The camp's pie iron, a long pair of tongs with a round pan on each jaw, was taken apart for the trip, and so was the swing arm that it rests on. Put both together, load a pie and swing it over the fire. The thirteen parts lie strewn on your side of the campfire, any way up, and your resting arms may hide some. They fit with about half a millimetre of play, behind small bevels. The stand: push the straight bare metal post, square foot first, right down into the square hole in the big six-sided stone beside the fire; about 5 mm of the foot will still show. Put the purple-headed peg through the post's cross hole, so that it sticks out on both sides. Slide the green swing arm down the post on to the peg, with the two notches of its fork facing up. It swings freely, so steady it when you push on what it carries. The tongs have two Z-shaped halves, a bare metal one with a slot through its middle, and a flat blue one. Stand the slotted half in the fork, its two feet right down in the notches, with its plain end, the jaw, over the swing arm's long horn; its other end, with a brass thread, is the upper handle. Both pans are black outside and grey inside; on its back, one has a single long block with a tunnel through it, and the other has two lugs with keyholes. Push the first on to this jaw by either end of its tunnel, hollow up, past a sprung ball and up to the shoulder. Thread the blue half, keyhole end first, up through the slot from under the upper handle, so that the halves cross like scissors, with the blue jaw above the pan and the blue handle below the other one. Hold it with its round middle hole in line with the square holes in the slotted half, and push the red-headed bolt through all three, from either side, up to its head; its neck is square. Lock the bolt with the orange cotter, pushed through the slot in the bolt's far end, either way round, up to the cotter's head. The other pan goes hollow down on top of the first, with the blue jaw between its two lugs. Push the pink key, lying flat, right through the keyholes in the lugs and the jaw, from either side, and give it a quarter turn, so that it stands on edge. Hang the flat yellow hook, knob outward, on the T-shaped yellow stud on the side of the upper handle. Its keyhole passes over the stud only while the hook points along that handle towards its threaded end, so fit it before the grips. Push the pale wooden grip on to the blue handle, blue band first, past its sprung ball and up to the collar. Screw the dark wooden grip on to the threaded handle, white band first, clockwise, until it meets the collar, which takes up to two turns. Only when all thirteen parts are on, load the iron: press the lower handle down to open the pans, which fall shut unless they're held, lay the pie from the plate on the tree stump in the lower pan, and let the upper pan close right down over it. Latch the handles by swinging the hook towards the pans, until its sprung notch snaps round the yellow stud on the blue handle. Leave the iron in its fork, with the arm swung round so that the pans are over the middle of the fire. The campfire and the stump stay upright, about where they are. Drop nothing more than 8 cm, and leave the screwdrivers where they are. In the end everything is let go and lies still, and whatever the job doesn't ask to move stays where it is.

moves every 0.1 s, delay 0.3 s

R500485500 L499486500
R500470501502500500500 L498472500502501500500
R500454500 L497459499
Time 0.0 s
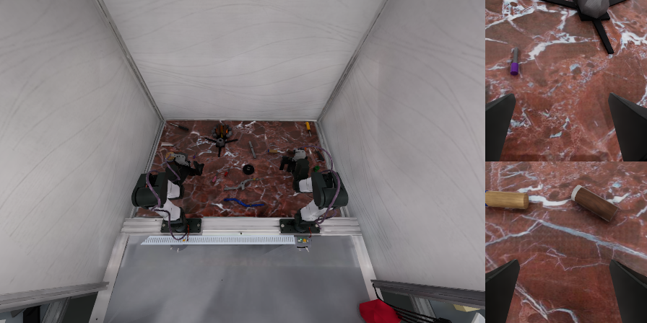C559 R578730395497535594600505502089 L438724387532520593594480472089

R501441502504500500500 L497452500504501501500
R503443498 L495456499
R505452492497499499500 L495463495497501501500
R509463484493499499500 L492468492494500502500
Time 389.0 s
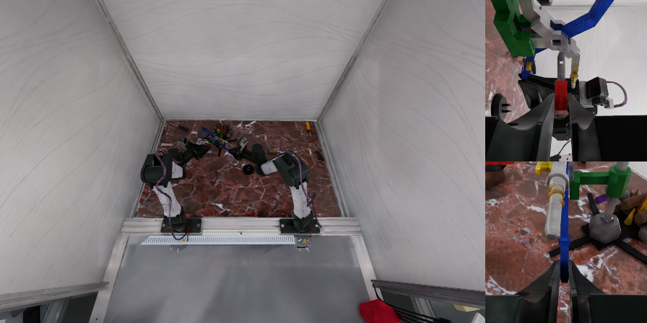C559 R486716404413505550550498587008 L458703402570497571496400499011

L504508511498500497490
L504509512497499497490
L500500500500500500490
L500500500500500500490
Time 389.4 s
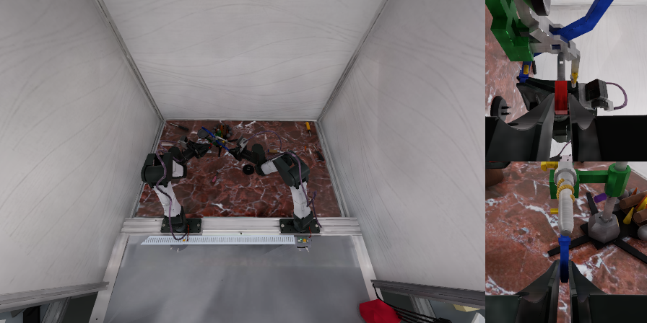C559 R486717405414505551550498586008 L459702403571496571496400499011

L499501499
hold
L497503493
L495504488
L494506484
L495504484499501500490
L492502488499500500490
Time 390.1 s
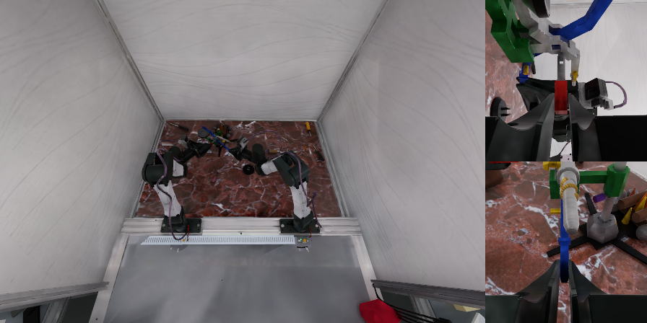C559 R486716405414505551551498586008 L460702404571495570496400498011

R500498501 L489500492498499500490
L491500493
R500498500 L491501494497500500490
R500498500 L491502494496500500490
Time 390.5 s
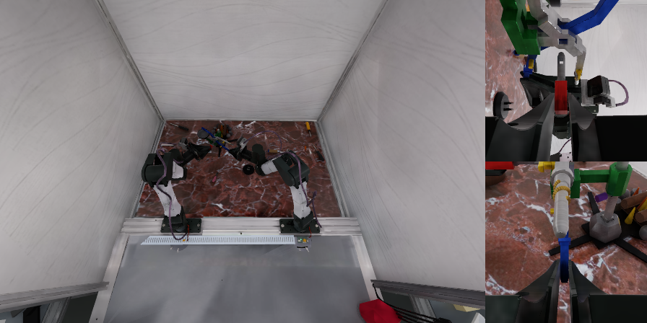C559 R486717404413505549549498587008 L459704401570497571496400500011

L492503494496500500490
R500498500 L493501494497500500490
L495501493
L497502493
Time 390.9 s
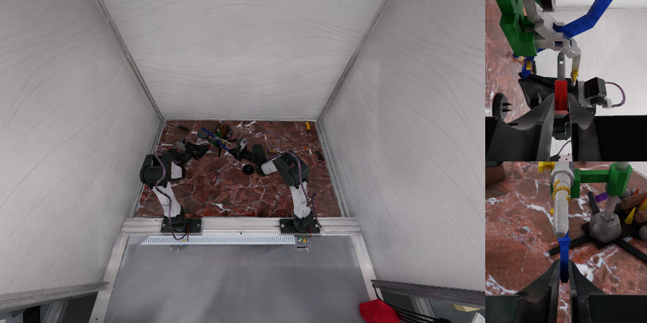C559 R486717404413505549549498587008 L457703401569498572496400501011

L497503493
R500498500 L497504493
L497504493
L497504493
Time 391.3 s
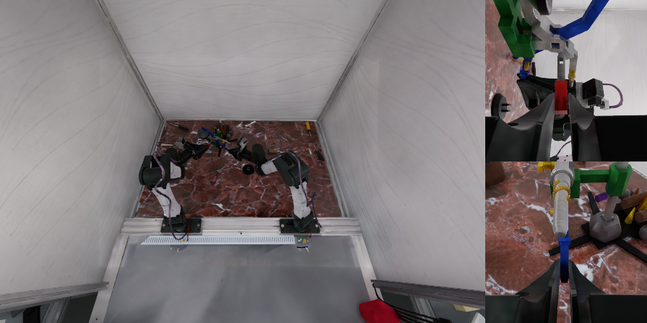C559 R486717404413505549549498587008 L456702402569498573496400501011

R500498500 L498503494
L499502496
R500498501 L500501498
L500500499
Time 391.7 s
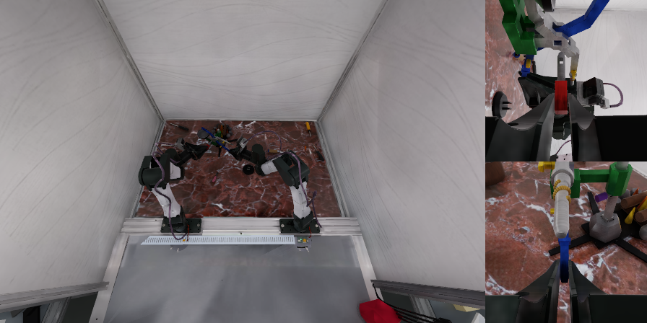C559 R486717404413505550550498587008 L455703401569499573496400503011

R501498501
R501498501
R500498500
R500498500
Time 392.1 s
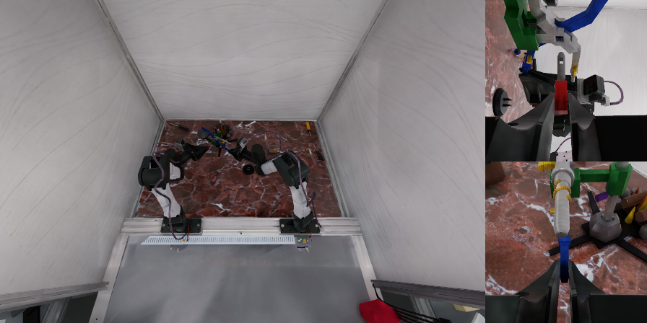C559 R486717404413506550550498587008 L455703400570499572496400503011

R500498500
R500498500
R500498500
R500498500
hold
R500498501
R500498500
hold
R500498500
R500498500
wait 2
L502502502501500499490
L503503504502500499490
L504505506504501498490
L505507508504501497490
L504508508503501497490
L504504507502501497490
L503497507503500498490
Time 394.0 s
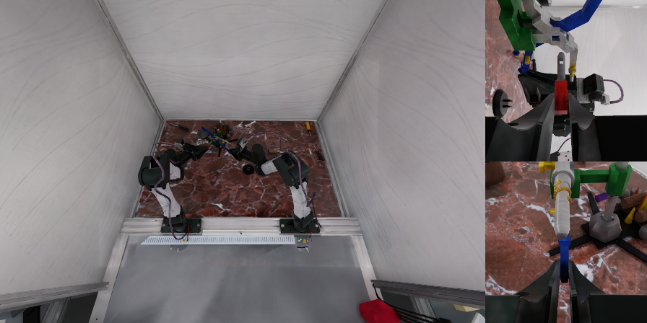C559 R486717404413505550550498587008 L455703400570497572496400500011

L503496507503500498490
L503499507
L503499507
L503501506
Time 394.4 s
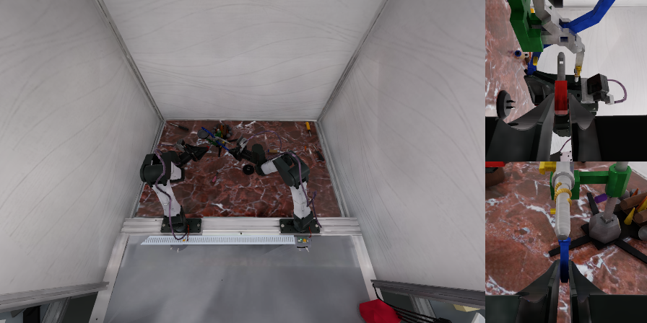C559 R486717404413505550550498587008 L455705400570496572495400499011

L502501504
L501501502
hold
hold
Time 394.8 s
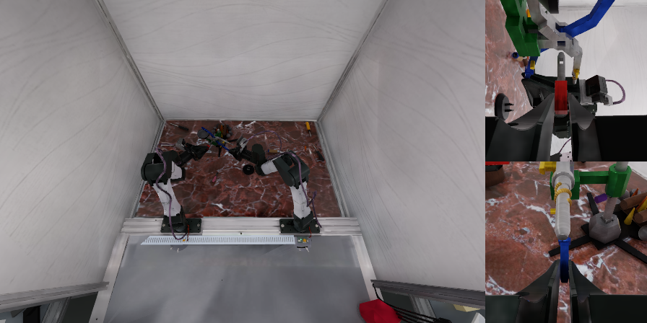C559 R486717404413505550550498587008 L456704401570494571494400498011

hold
hold
L501500503
L503499505
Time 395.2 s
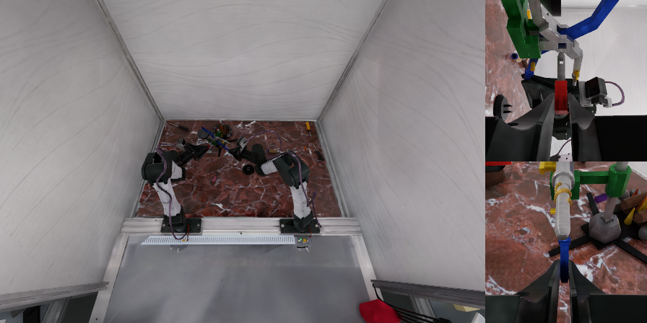C559 R486717404413505550550498587008 L456704402569494572493400498011

L503499505
L504501506
L504503507
L503504507
L503505506
L503508507497500501490
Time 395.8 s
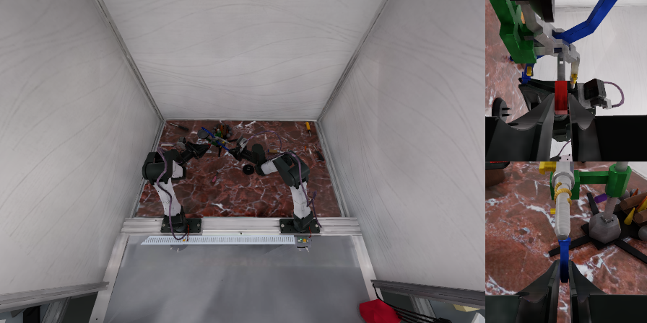C559 R486717404413505550550498587008 L457703403570493571493400496011

L504509509496499502490
L503510508496499502490
R499502499 L500500500500500500490
R500502499 L500500500
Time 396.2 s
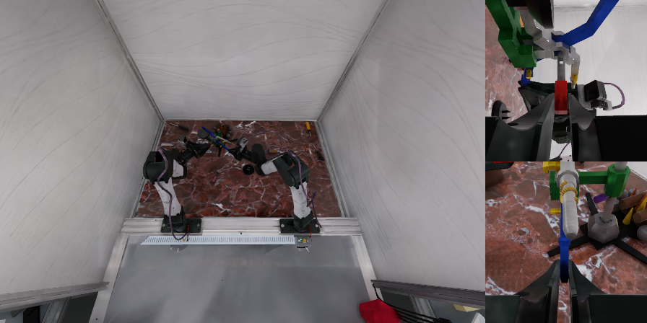C559 R486716405414505551551498586008 L457703405570492571493400495011

R500502499
R500502499
R499502499 L500503498496499501490
R500502499 L500506496492499503490
R500502499 L500509494489498504490
R500502499 L500500500500500500490
R500502499 L500500500500500500490
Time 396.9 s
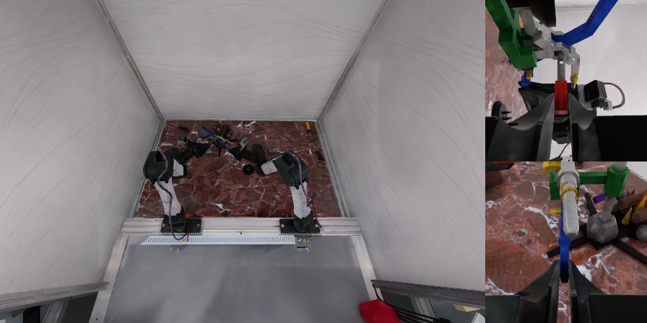C559 R486716405414505551551498586008 L458703405570492571493400495011

hold
hold
hold
hold
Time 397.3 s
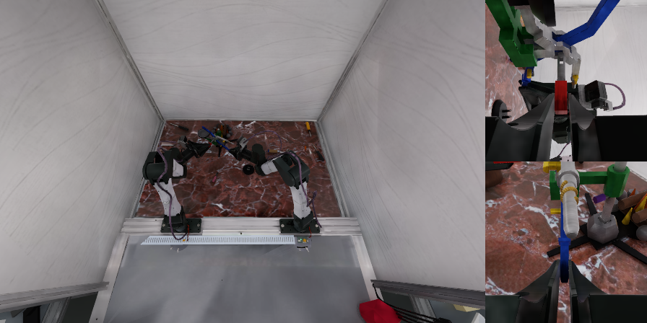C559 R486716405414505551551498586008 L458703405570493571494400497011

L497499496
L495500492499499500490
L494500489
L494500486
L494500487
L492499487497499501490
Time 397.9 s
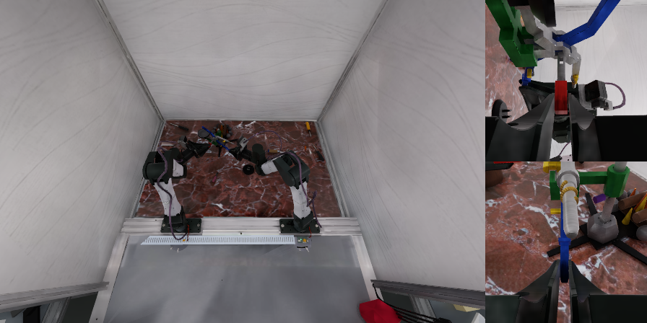C559 R486716405414505550550498586008 L458703404570493571494400497011

L491499487495499503490
L493499487495499503490
L495497489496500503490
L497499489496500502490
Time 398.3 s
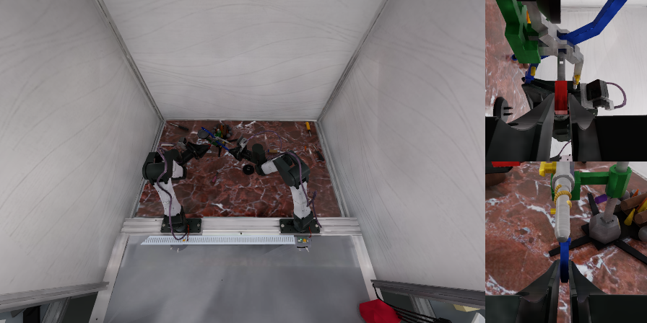C559 R486716404413505549549497587008 L457704403570495572494400499011

L497503490495500502490
L498503490496500502490
L498503491
L497504491
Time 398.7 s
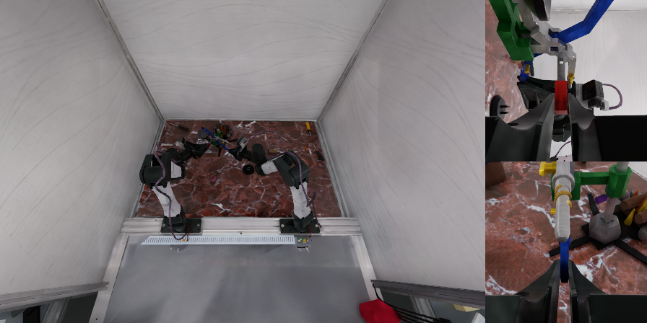C559 R486716404413505549549497587008 L456702402569497572494400501011

L497504491
L497503491
L498502492
L499500495
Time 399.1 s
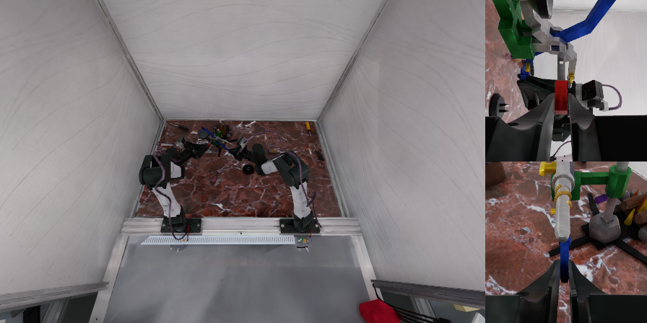C559 R486716404413505549549497587008 L456702402569499573495400503011

L500501497
hold
hold
hold
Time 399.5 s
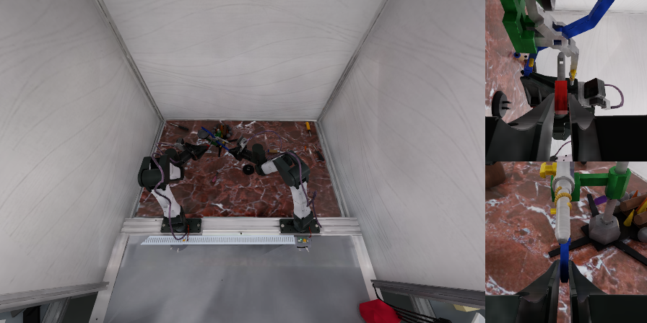C559 R486716404413505549549497587008 L455702400568500573496400503011

hold
hold
hold
L501501503501501499490
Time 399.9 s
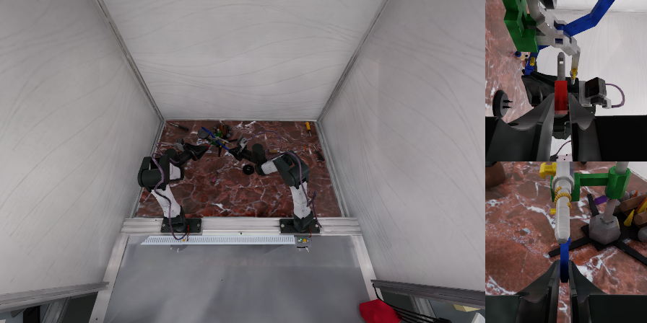C559 R486716404413505549549497587008 L455703400568500573496400504011

L502502505503502498490
L502504508504502498490
L502504509503502498490
L502501509502501498490
L502495508503501498490
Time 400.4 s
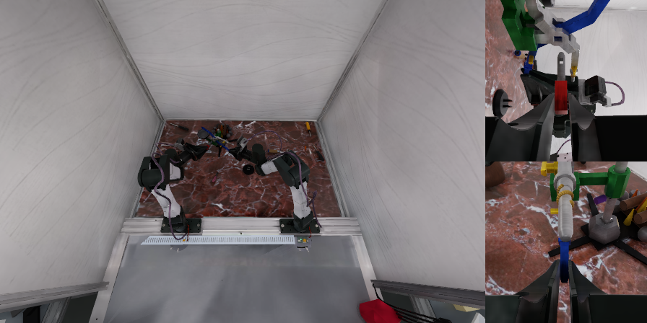C559 R486716404413505550550497587008 L455703400569499572496400502011

L502495507503501499490
L502496507
L502498507
L501499505
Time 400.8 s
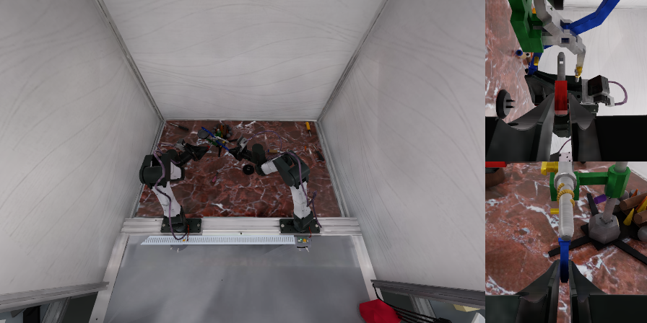C559 R486716404413505550550497587008 L455704400570498572496400501011

L502501503
hold
hold
hold
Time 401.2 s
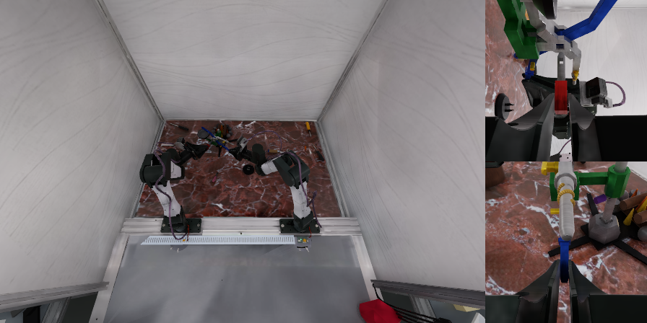C559 R486716404413505550550497587008 L455704402570497572495400500011

hold
hold
hold
hold
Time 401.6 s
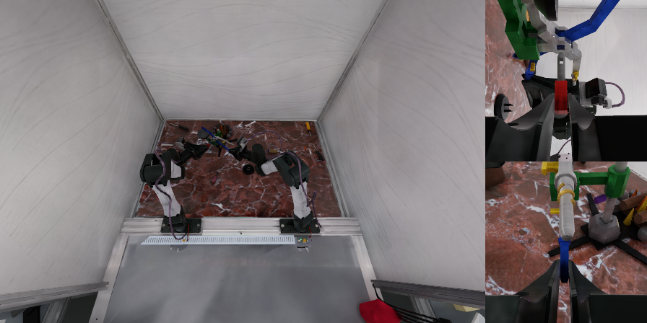C559 R486716404413505550550497587008 L455703402570497571495400500011

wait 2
L501501502
L503501504500501499490
L504501504
L504501506
L504500506
L502499505501501499490
L501499506500499500490
L501499507499497501490
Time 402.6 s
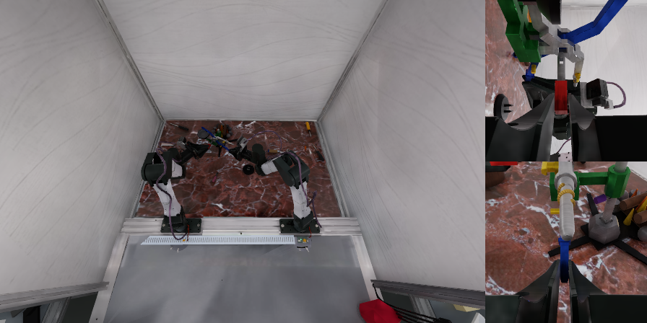C559 R486716404413505550550497587008 L457704403571496570495400500011

L501497509499496501490
L501497510499495502490
L501497510499495502490
L501497511499494502490
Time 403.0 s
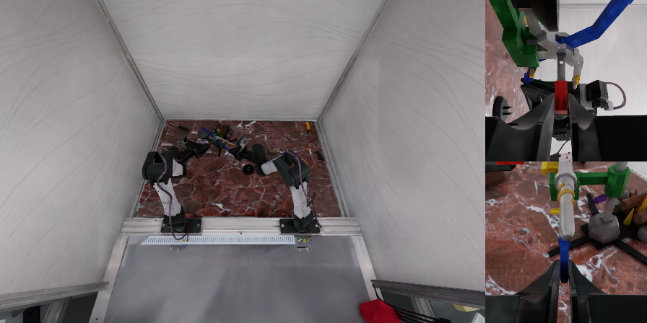C559 R486716404413505550550497587008 L458704405571496570494400500011

L502497512498494502490
L502500513498494502490
R499501498 L500500500500500500490
R499501498 L500500500
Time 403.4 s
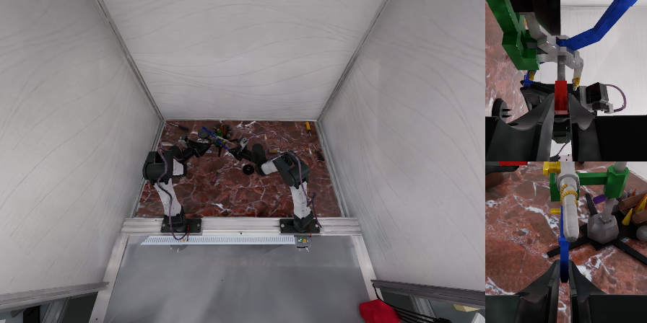C559 R486716405414505551551498586008 L458704406571496570494400500011

R499502498
R499502498
R501502498
R503502499500500500493
R503502499
R503502499
R502501499
R502501499
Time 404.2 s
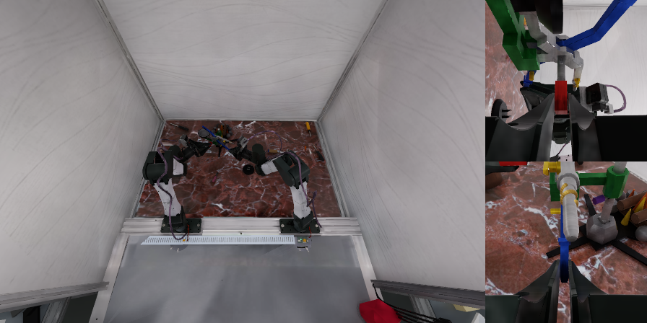C559 R486716405414504551551498586008 L459703406572496570495400500011

R502501500
R502501500
hold
hold
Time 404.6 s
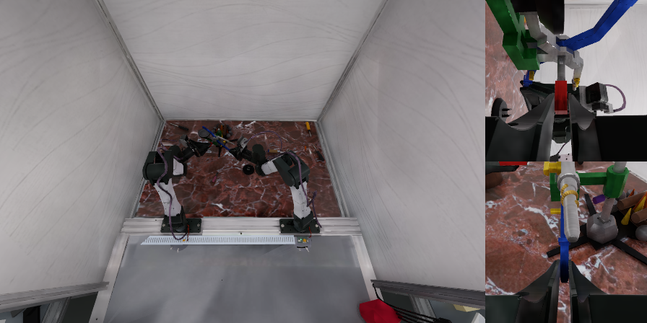C559 R486716405414504551551498586008 L459703406572496569495400500011

R502501499
R502502498
R501502498
R501501498
R500501498 L498499502
R500501498 L498499502
R500501498 L498499502
